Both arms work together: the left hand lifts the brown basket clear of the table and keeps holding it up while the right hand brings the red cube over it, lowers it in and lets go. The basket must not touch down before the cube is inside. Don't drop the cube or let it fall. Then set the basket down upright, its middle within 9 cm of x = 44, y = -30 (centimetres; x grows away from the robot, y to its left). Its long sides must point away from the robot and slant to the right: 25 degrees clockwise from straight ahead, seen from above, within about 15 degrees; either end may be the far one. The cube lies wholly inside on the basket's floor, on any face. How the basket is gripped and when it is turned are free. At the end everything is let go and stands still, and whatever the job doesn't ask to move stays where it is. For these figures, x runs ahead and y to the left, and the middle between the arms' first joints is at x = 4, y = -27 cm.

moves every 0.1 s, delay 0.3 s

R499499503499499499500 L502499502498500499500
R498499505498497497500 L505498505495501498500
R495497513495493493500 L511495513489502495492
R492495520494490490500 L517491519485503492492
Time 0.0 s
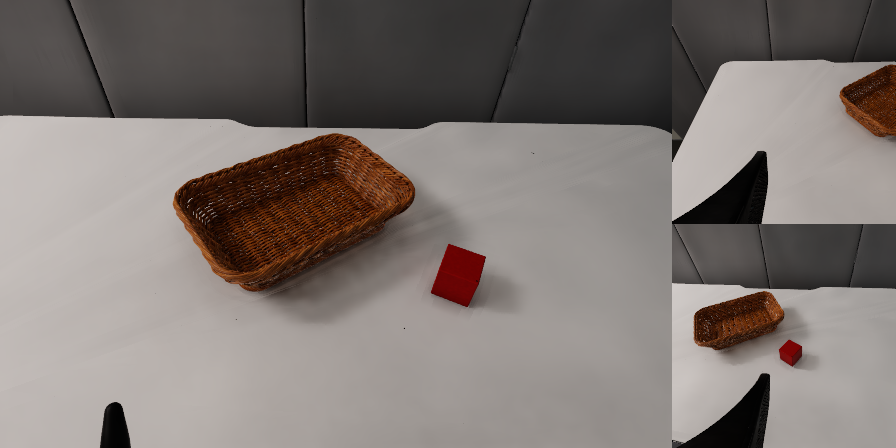C544 R565529276474544586597511524100 L428532273494548587600500507100

R490493527493487489500 L521491526482503489488
R490494531493486489500 L523493530481503487491
R490497535494485489494 L523497534480502487488
R489500536494485489494 L522499537480501486492
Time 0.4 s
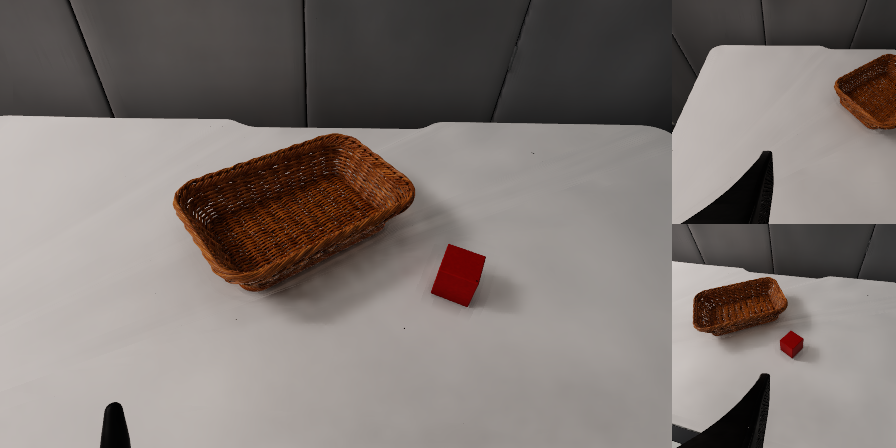C544 R564530280471553580595505530100 L431531278498559580600495506091

R489504537494485490495 L522503539480500486488
R489507538494485491500 L521506539481500486491
R491505529496488494500 L516506528486500490500
R492508528497489494500 L514508527487499490492
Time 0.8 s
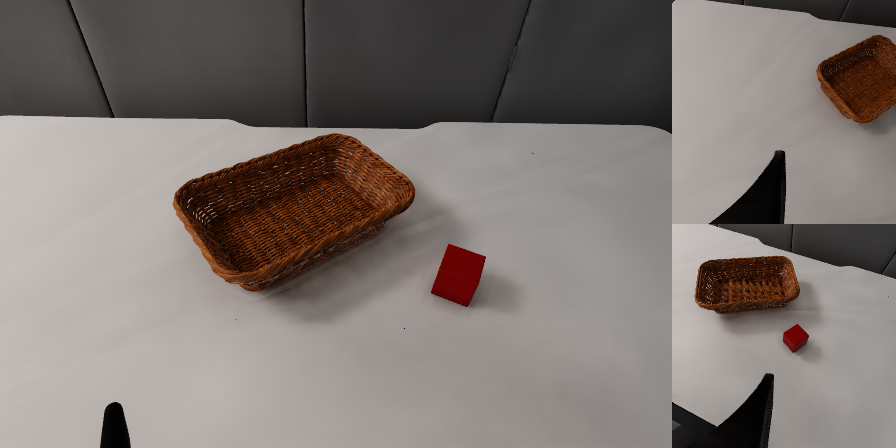C544 R560531290467565568589497545094 L438530289509576564598483507075

R493512531496489494500 L514511530486498490492
R494512528497490494500 L513511528487498491500
R493515529497489495500 L513514529487498490500
R491519530496489495500 L513518531486497489500
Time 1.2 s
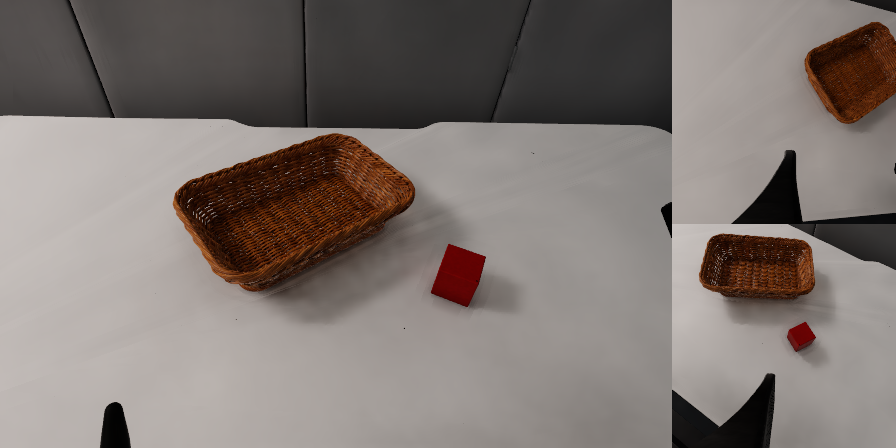C544 R557535299464573557581494558093 L443533300518584551596473511063

R491519528496489495500 L512516529487497490500
R492523528496489495500 L512520529487496490500
R492527528496488496500 L511523529487496489500
R492527526496489496500 L511523528487496489500
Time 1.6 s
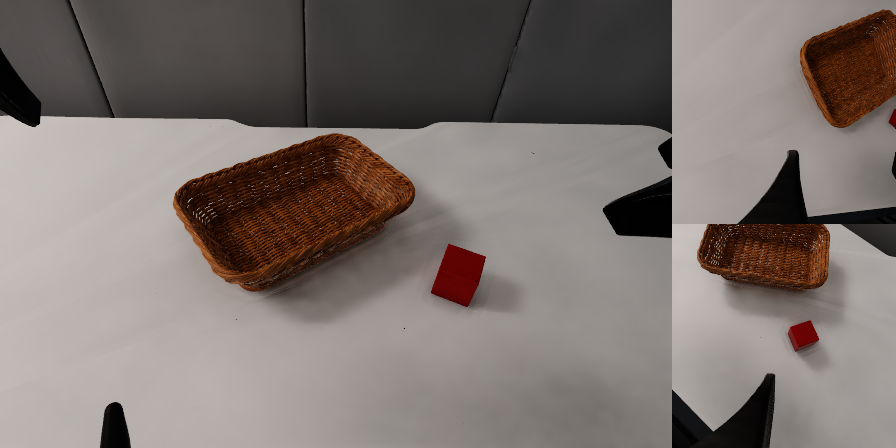C544 R555542307463580547573494568093 L446539310525589537592466519061

R492528524496489496500 L511525528487496490500
R492530523496489496500 L511528527487495490500
R492532522497489497500 L510530526487495490500
R492534520497490497500 L510532525487494490500
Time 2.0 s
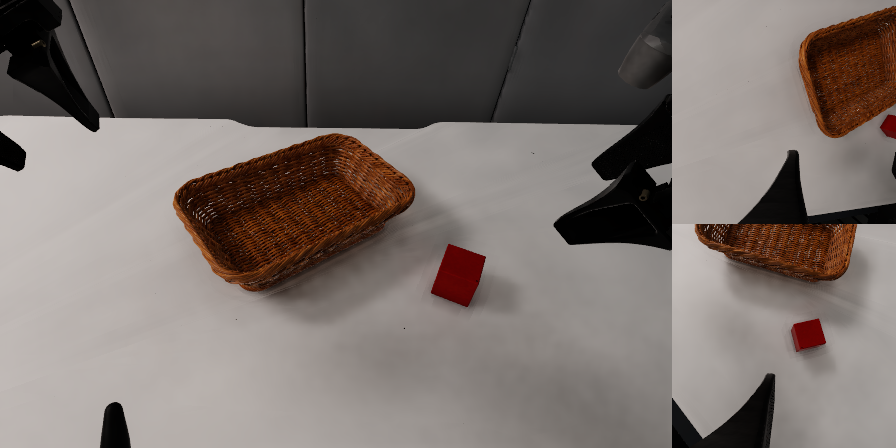C544 R553552314462585536563496577093 L449547320533591525587460528061

R493532517497491497500 L509531523488494490500
R494528514497492498500 L508527520490495491500
R495523512498493499500 L506522516492496493500
R496515509499495499500 L505514511495497495500
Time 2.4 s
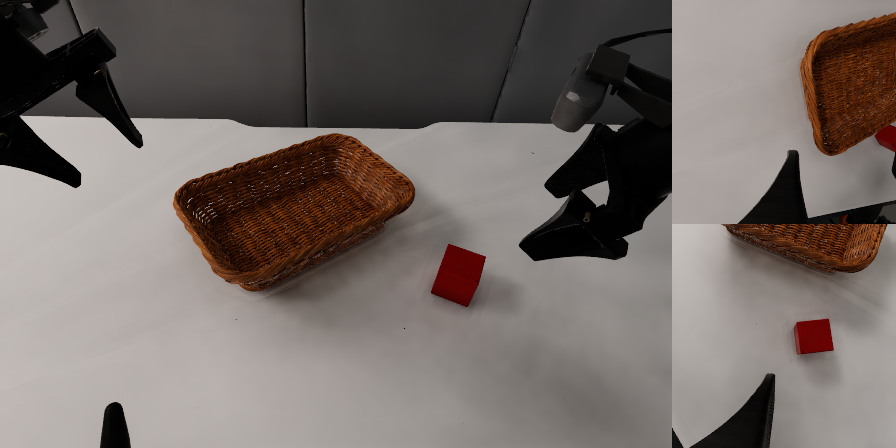C544 R550563320462589526553498585093 L451559329541590514582457538061

R497512508500496499500 L504511508495497496500
R497511507500497499500 L504510507496497496500
R497511506500497499500 L504510507496498496500
R497510505500497500500 L504509506496498496500
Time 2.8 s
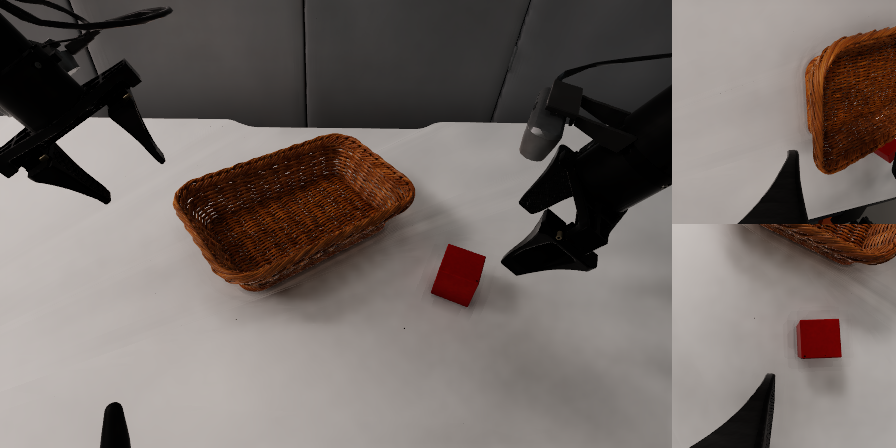C544 R549571322462590520547500588093 L453566333546588508577456545061

R497509505 L504507505497498496500
R498508505500498500500 L503506504497498496500
R498508505500498500500 L503506504497498497500
R498508505499498500500 L503506505497498497500
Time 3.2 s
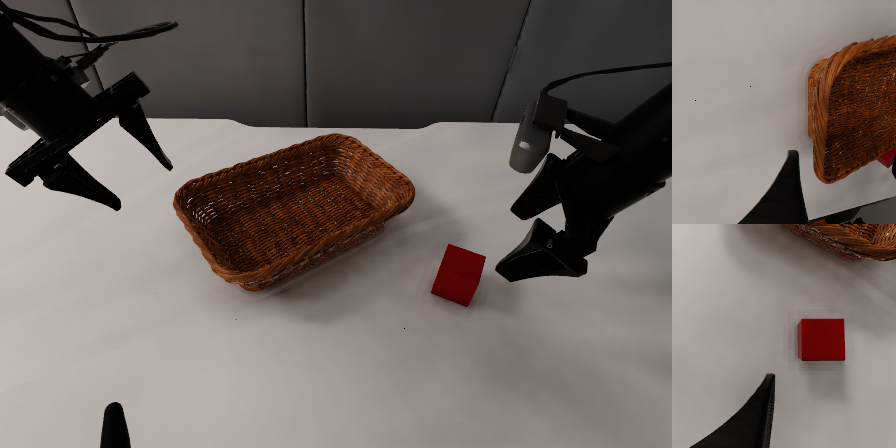C544 R549574323462591518544501590093 L453570335548588506575455549061

R498506504 L503504504498499497500
R499503504 L503502502
R499501503 L503500501
R499501503 L503499501
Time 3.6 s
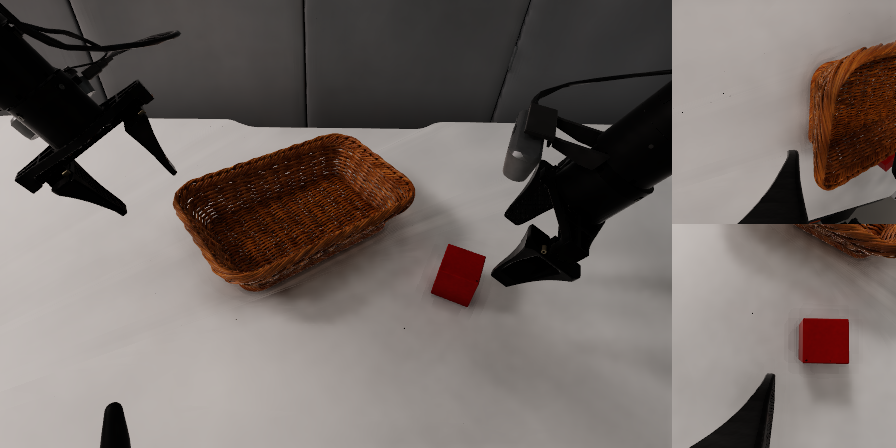C544 R549576324462591516542502591093 L453573336549587505574455551061

R499501503 L502499501
R499501503 L502499501
R499500502 L502499500
L502499499
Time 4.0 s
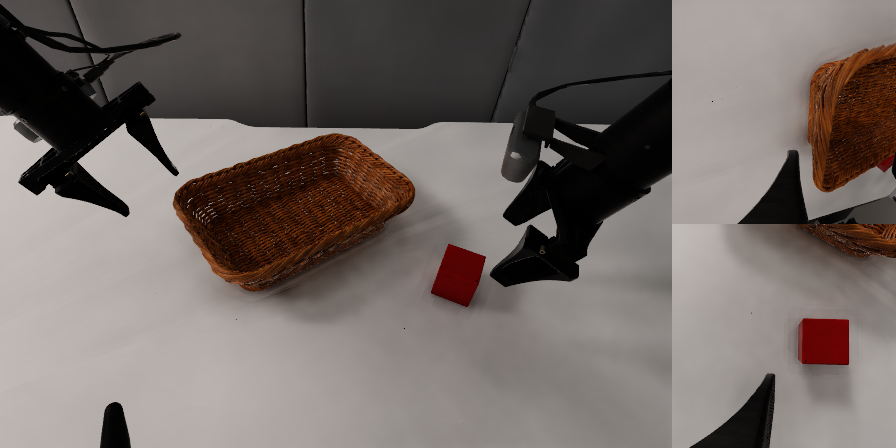C544 R548577324462591516542502591093 L454573336550586505573455552061

hold
hold
hold
hold
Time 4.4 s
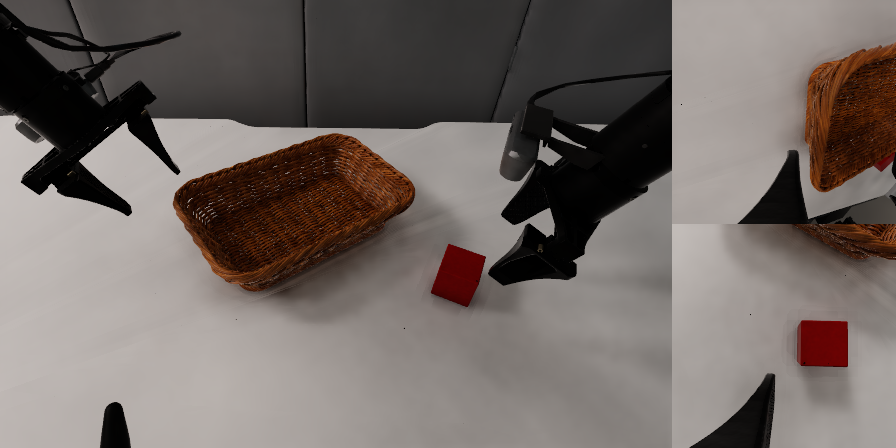C544 R548577324462591516542502591093 L454573337551586505572454552061

R497508502 L505507500
R495516504 L510515500
R491526505 L516527501
R488532506 L522535501
R486535506 L524540502
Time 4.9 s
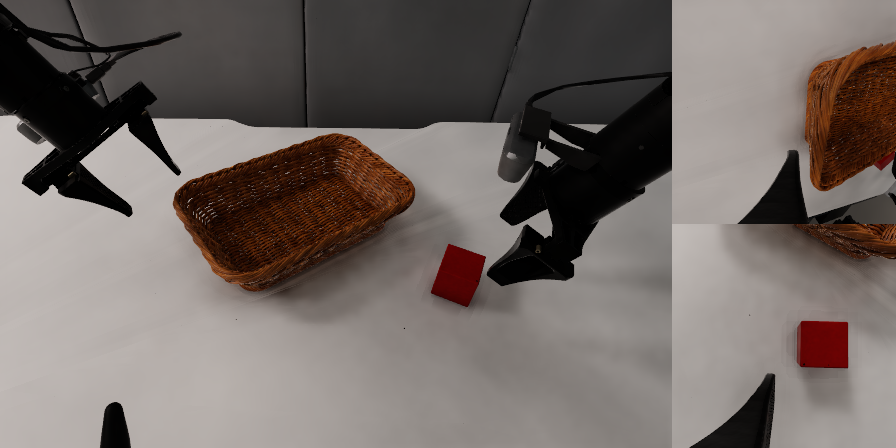C544 R548578325462591516542502591093 L455574336552585504572454552061

R491525502 L517528501
R491524502 L516528501
R489527503 L517531500
R491521501500500499460 L514525499500500501460
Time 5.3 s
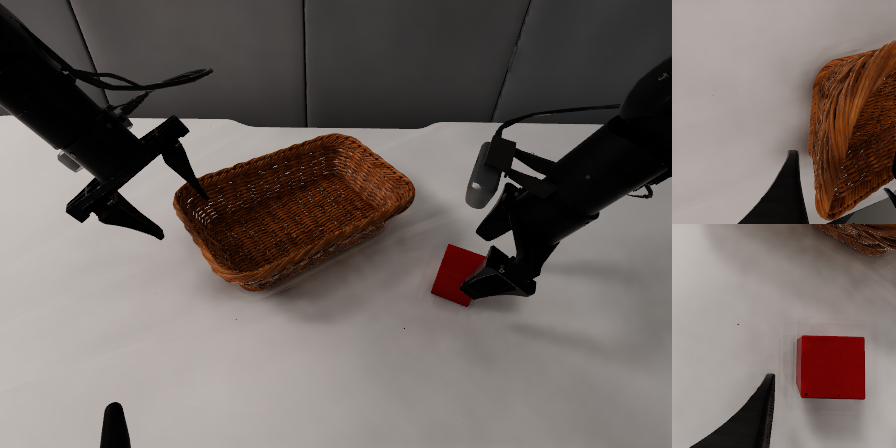C544 R544588328461591516542502591093 L461583337552585503572454552061

R495510501501500499460 L507515498500500502460
R498502501501500500460 L502506499501500502460
R499500500500499500460 L501503499500500501474
R500500499500499500460 L501503499500500501486
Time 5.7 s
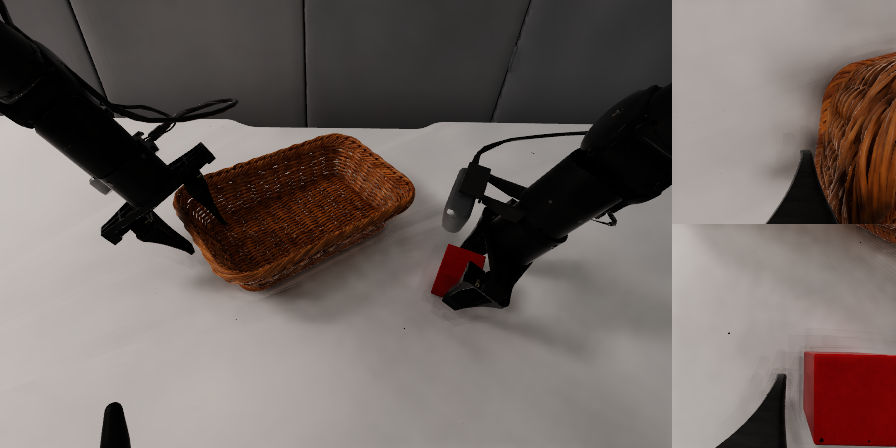C544 R541596328462591516542502591068 L466591338552585504572454552036

R500500499500500500460 L501503499500500501486
R500500499500500500460 L501502499500500501486
R500500498500500500460 L501502499
R500491499 L501495498
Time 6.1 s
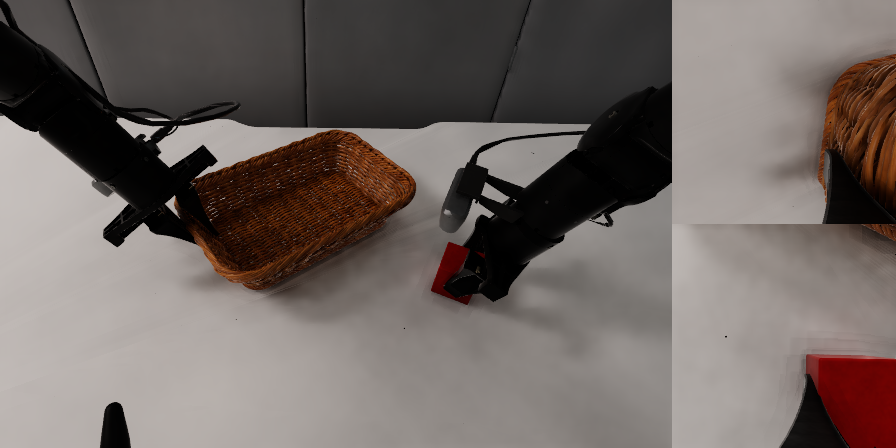C544 R541596329462591517542501591041 L466592338552585504572454552015

R500482499 L501487497
R500462499 L505472494500496501490
R499445498 L509457493501492500490
R499448498 L511455494502493499490
R500458497 L510461496502495499490
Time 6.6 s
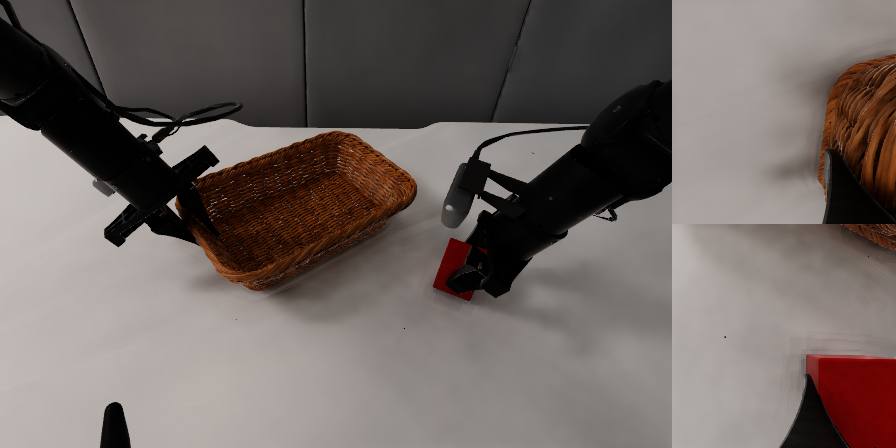C544 R541593329462591518543500590041 L466591337551586503572456553015

R500477496 L506475497
R500488496 L503485497
R500494497 L501489498
R500495498 L501489499
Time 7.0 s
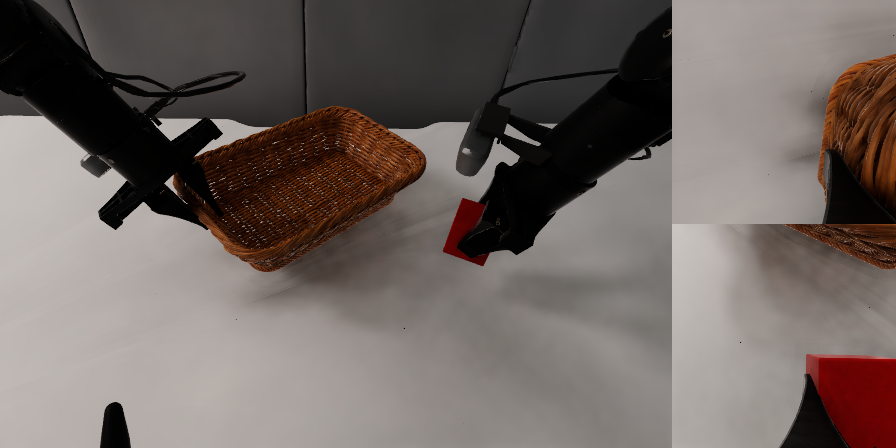C544 R541578330462591518543499591041 L469581335549587508569456558015

R500495498 L501489500
R500495499 L501489500
R500497499 L501491500
L500494501
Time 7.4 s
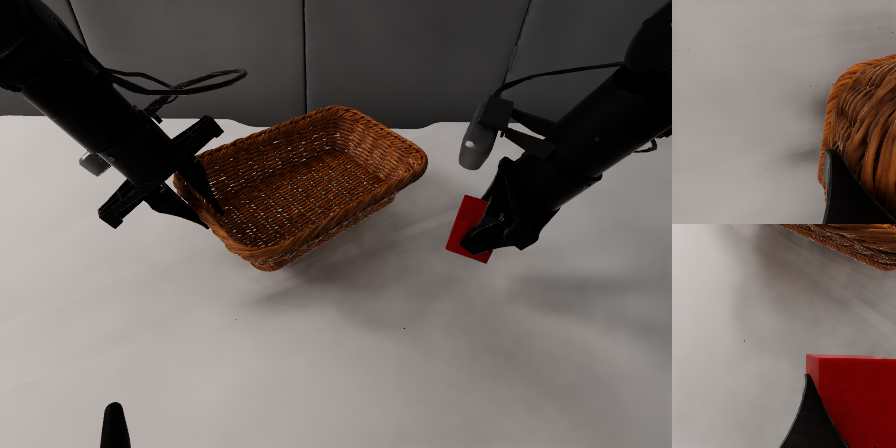C544 R541577329462591518543500590041 L470580335549587507569456558015

L500496502
L499498502
L499499502
L499499502
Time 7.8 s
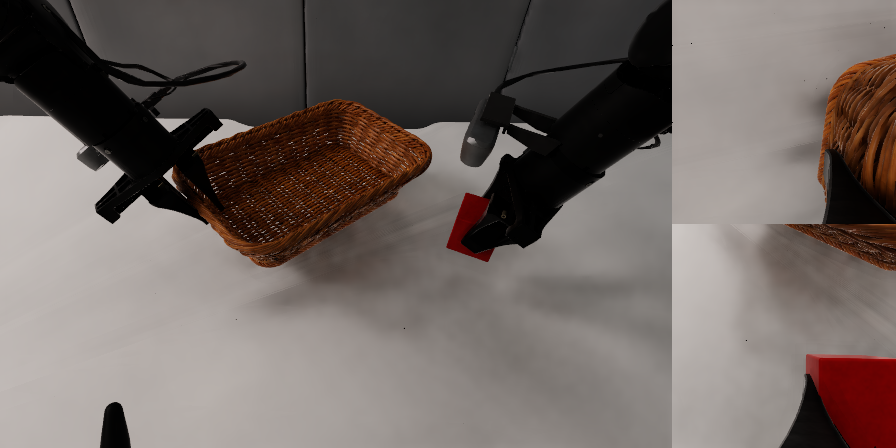C544 R541576329462591517542500591041 L470578334550586507569456558015

L499499502
L499499502
L500499502
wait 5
R499495500 L502497498500498500490
R499489501 L505494496500497500490
R496476502500501500490 L514494489499491500490
R493466503499502500490 L523497482498486500490
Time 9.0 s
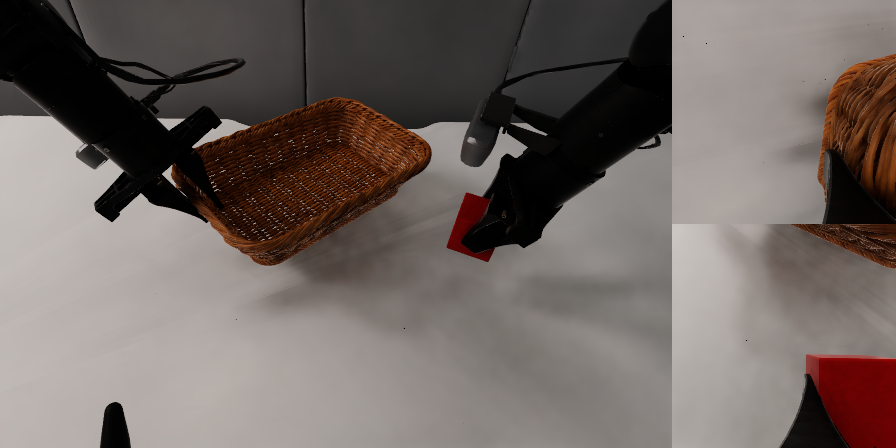C544 R541576329462591517542500591041 L470578335550586508568455558015

R494474502 L519501485498489500490
R490474504499504500490 L520503487499487500490
R485472506499507500490 L522503486500485500490
R484474506499507500490 L521503486500486500490
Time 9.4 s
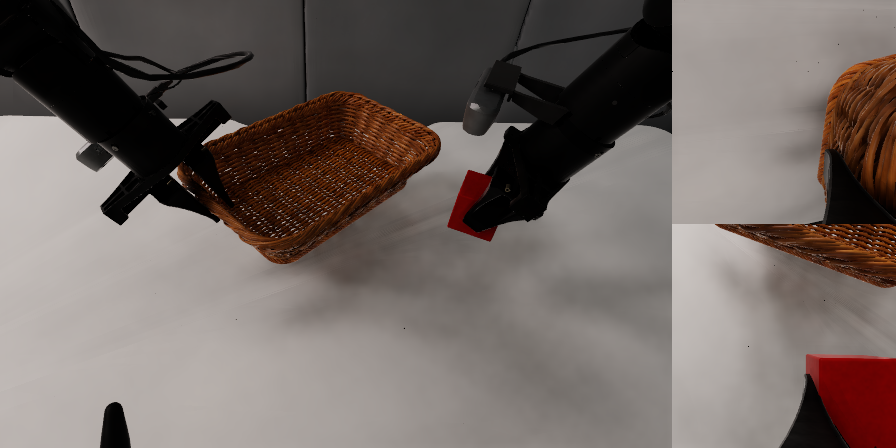C544 R540568330462591518544500590041 L475575331549586511563456564015

R479475510500508500490 L523502486499485500490
R475477513500510500490 L525502486500484500490
R477482512499509500490 L521503488500485500490
R473491513498509499490 L517503490501487501490
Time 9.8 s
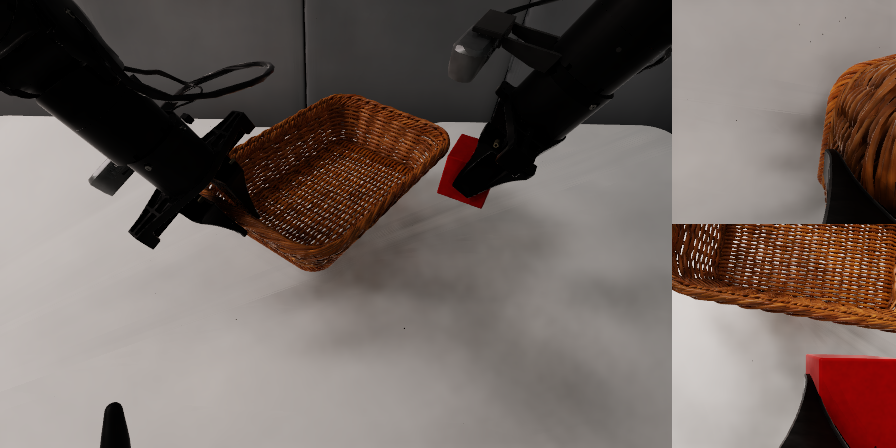C544 R535559332463591520549500587041 L482575326548586517554456572015

R469498516498510499490 L515503492501489502490
R471501515498509499490 L512502495502491502490
R471510516499507499490 L508502497502493501490
R470518517499504499490 L505502499503495501490
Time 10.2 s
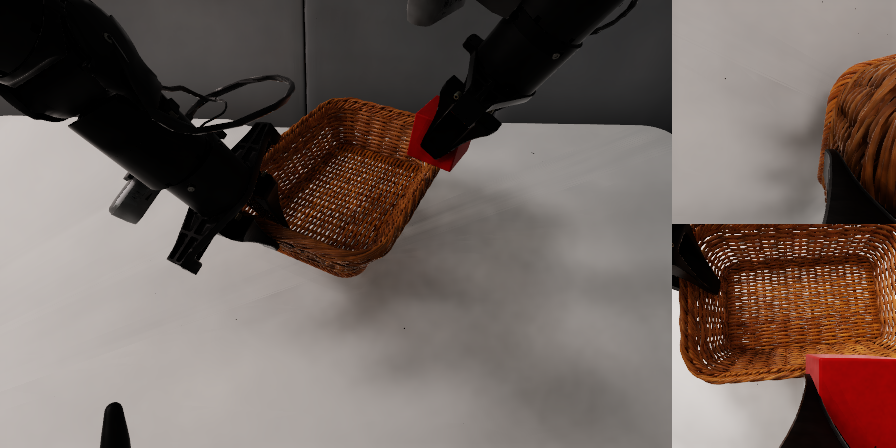C544 R526552337465591524557500582041 L490575322545586522542458581015

R469522517499503499490 L504502500503497501490
R474530515 L502502501503498501490
R479536513 L500502502503499501490
R482541513 L499502503503500501490
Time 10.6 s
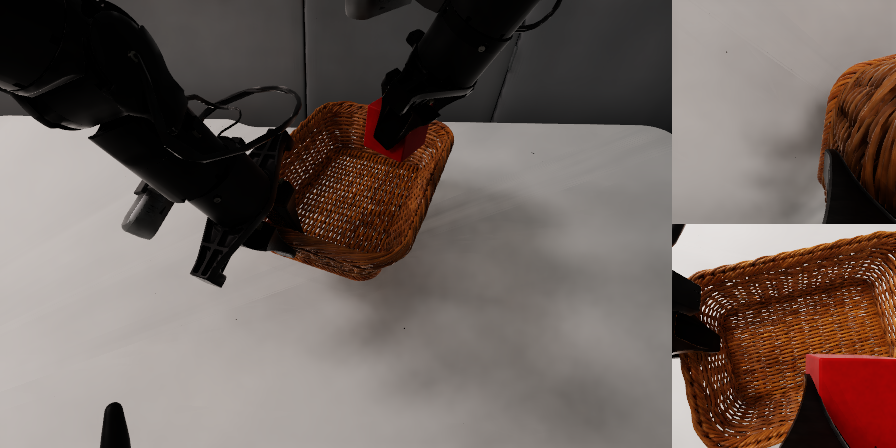C544 R516554341468591525563501578041 L493575320543587525535459584015

R486544511 L499502503503500501490
R491547507 L499502502503501501490
R495535504 L500501502503501501490
R497521503501500501526
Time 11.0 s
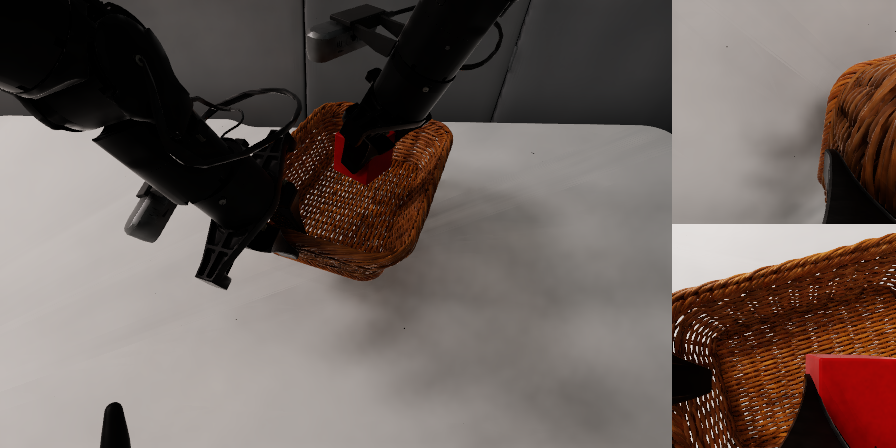C544 R510565345469592524564501577041 L494575320542587525534459585015

R497509503501499501526
R497504502501499501521
R497505502
R497505502
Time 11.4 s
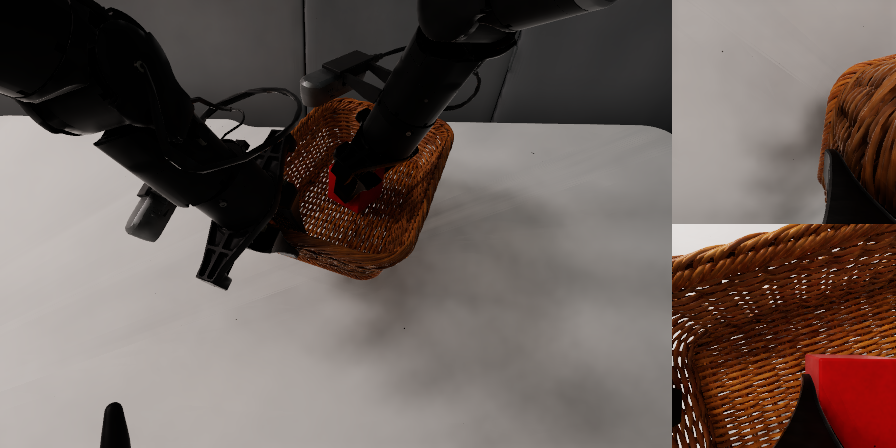C544 R509575346470592525564501576053 L494575320542587527535457584015

R497505502
R498503501
R501494498
R505485495
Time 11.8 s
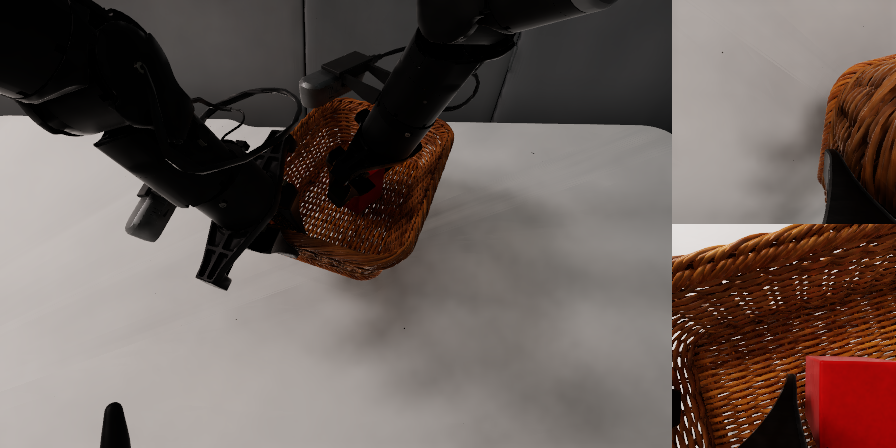C544 R508575346469592525564501577065 L494575320542587527535457583015

R511474489
R516465484
R519463481
R522464478 L500504500
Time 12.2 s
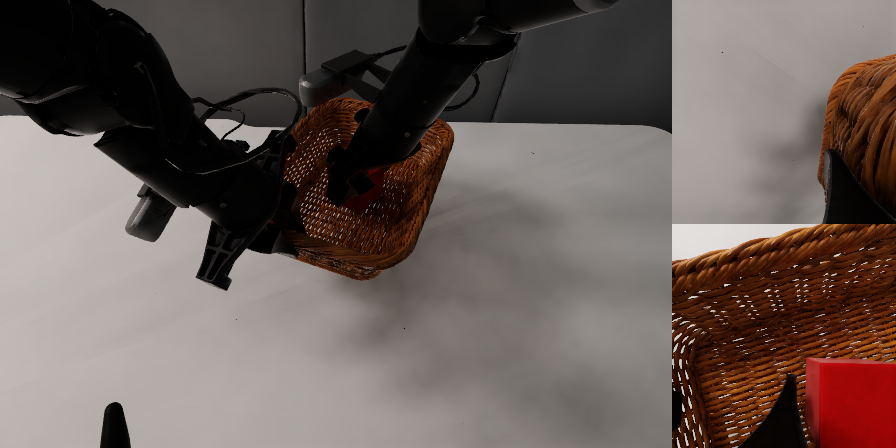C544 R508574345468591526564500577065 L494575320542587527535457583015

R525467476 L500508500
R524471476 L500511500
R520478481 L500520499
R516485485 L499527499
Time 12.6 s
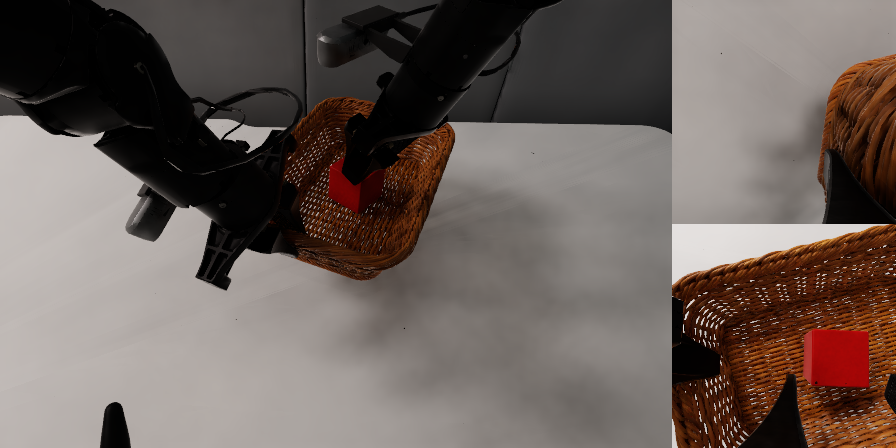C544 R513562340467591526564500577065 L494575320542586528535456583015

R513490488 L499529499
R511494491 L499521499
R508497493 L498517500
R507498495 L498515501
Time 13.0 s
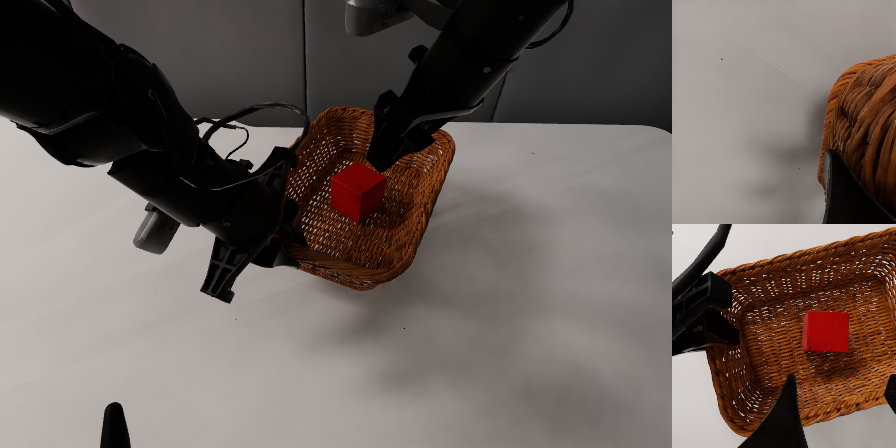C544 R517554335467591526563500577065 L494580320542586528536456582015

R506499496 L498516500
R505498496 L497516499498498500490
R505498496 L497514498498498500490
R505499497 L497511498497498500490
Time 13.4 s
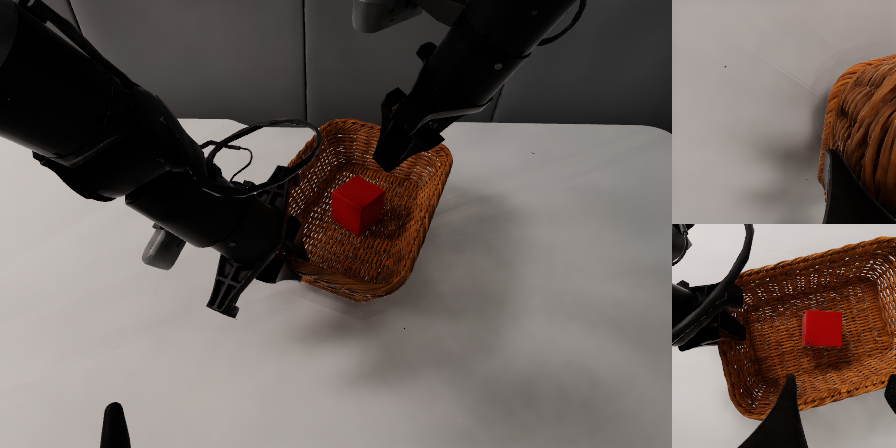C544 R518554334468591526563501577065 L494585320542586529536455582015

R503500499 L498510498497499500490
L498512498497499500490
L499512498
L498509498497499499490
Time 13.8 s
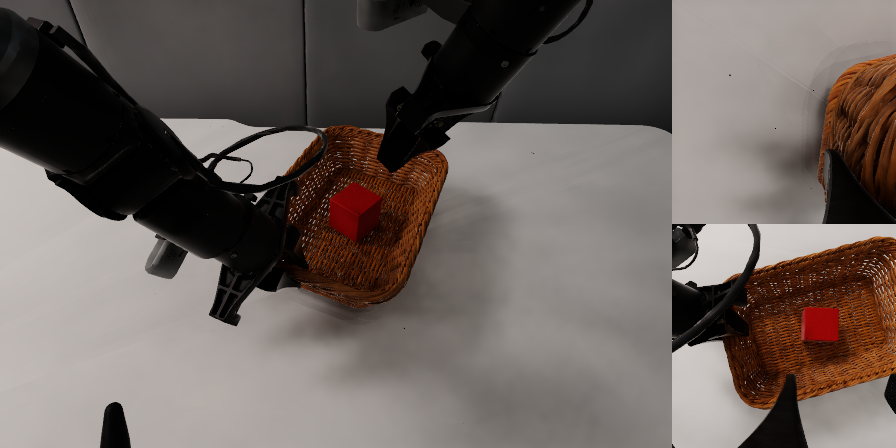C544 R519553333468591525564501577065 L494588321542586529536455582015

L498507498497499499490
L499505497497499499490
L499505496497499499490
L499505496497499499490
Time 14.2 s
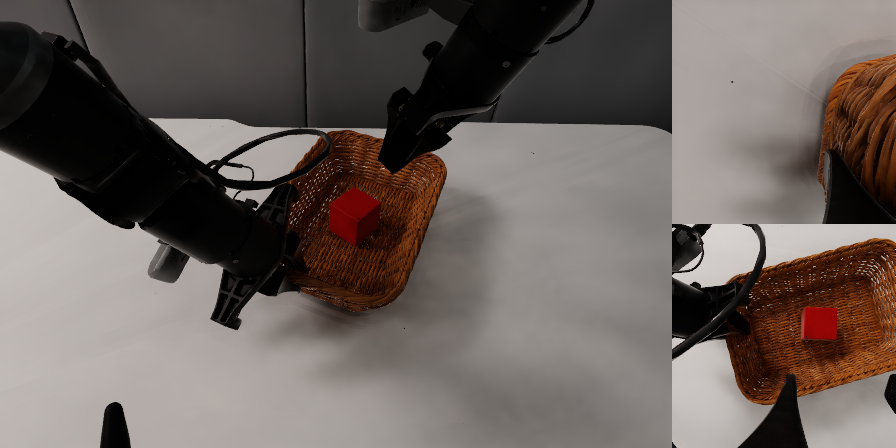C544 R520553333468591525564501577065 L494590321542586529536455582015

L499505496497499499490
L500504497
L500502497
L501501498
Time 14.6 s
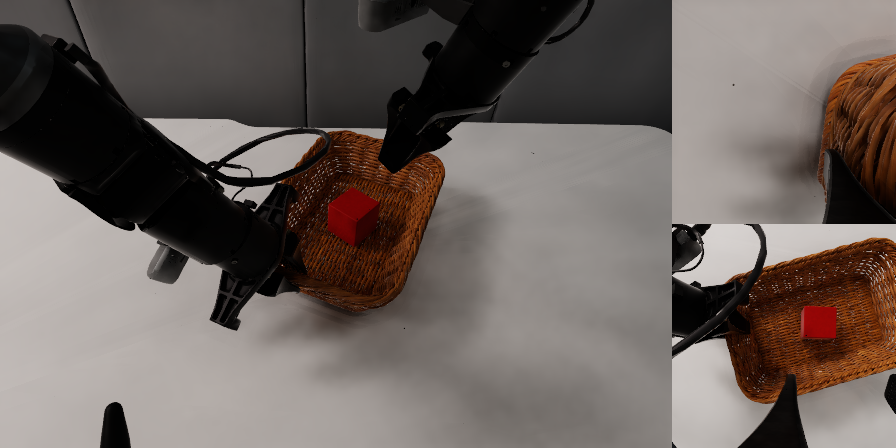C544 R520553333468591525564501577065 L493590321542586529535455582015

hold
hold
hold
L501501499
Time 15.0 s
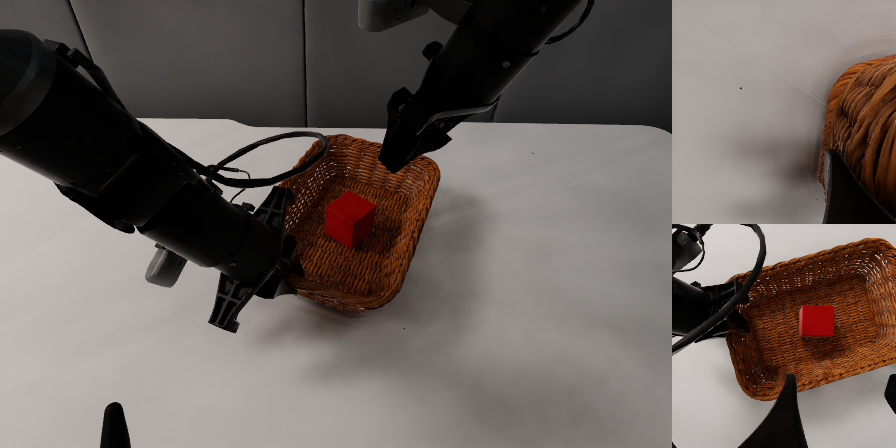C544 R520553333468591525564501577065 L493591321541586529534456583015

L501503499
L501503499500500500532
L500502499500500500532
L500502499500500500524
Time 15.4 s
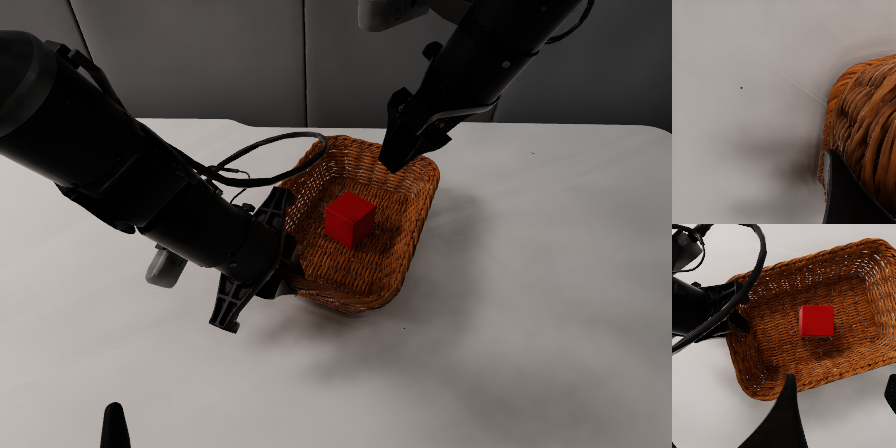C544 R520553333468591525564501577065 L493591321541586529534456583015

L499502499499500501505
L499502498
L499502498
hold
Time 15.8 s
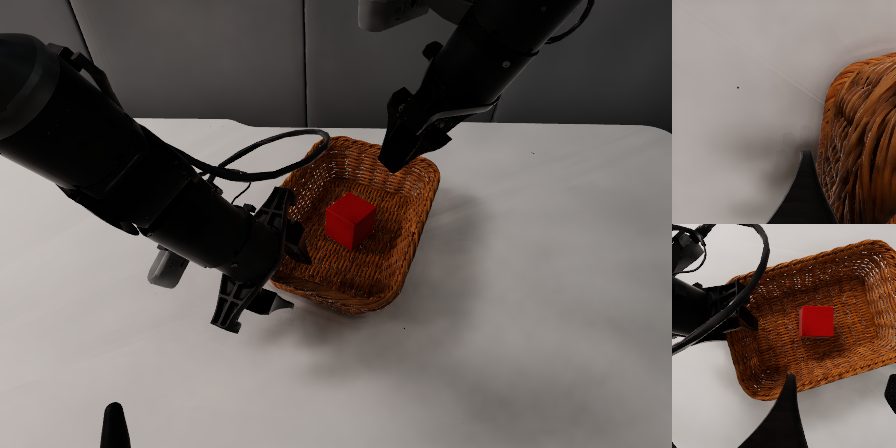C544 R520553333468591525564501577065 L493592321542586529534455583046

L498495498
L495489496
L488476491
L482465487
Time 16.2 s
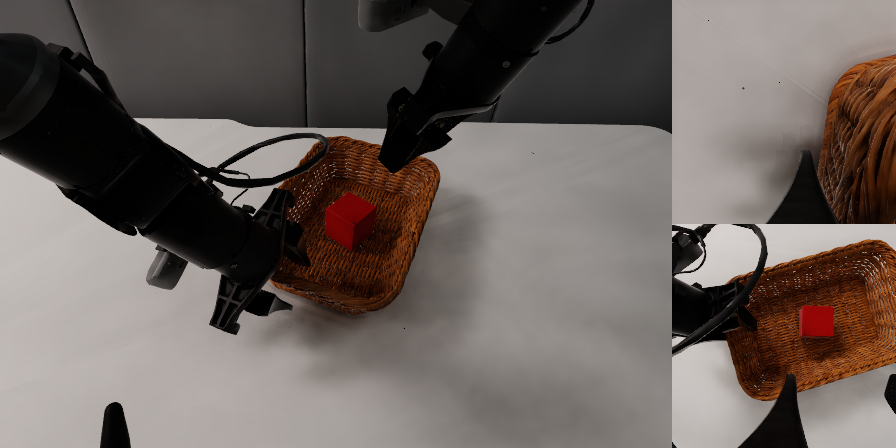C544 R520553333468591525564501577065 L493592321541587528534456583046

L478460484
L477461484
L481470486
L485480489
